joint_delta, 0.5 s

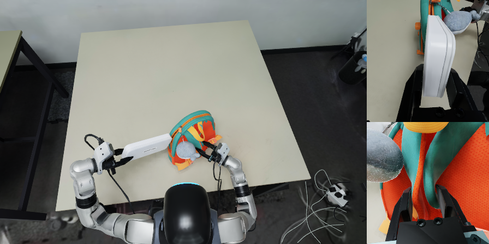R joints -20 -36 4 -4 35 12 43, 327 -68 145, 55 83 0, 83 -55 -1, 33. L joints -25 67 36 -13 -30 60 -90, 251 208 263, 46 -78 -43, -86 -51 1, 29. Camera 6 5 1004, 45 0 -89, -1 -100 0

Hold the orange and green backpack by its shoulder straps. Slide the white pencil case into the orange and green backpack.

R501499501497500500496467 L445420398379421596722471
